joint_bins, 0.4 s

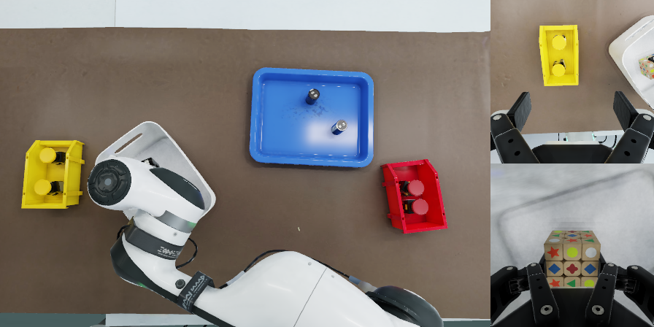R joints 38 46 21 -65 -16 110 -52, 458 191 64, -2 1 -100, 93 37 -1, 57. L joints -2 -8 3 -99 -2 93 7, 519 464 344, 0 -3 -100, -3 -100 3, 88. Camera 434 -12 868, 11 0 -99, 0 -100 0

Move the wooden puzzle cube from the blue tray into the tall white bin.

128 131 127 125 127 134 129 51 128 128 128 128 128 128 128 255
